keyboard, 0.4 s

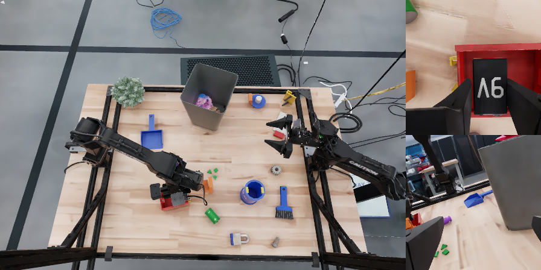R 254 859 381, -97 8 21, 22 25 94, 80. L -90 949 162, 6 97 -23, -97 0 -23, 26. Camera 1031, 0 92 40, 100 0 0

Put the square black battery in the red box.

L> d2 f7 k1 x26
